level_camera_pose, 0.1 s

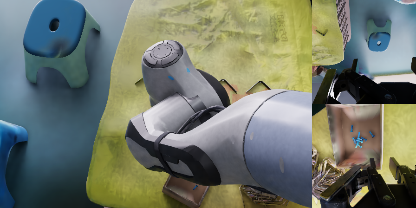R 63 879 304, 15 98 -13, -86 20 47, 30. L -337 556 304, 4 88 48, -100 1 8, 88. Camera 950, 0 90 43, 100 0 0
R516720326515598487414520547030 L416639326504588548400501508088

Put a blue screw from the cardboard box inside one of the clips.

R523718313517598488419521555030
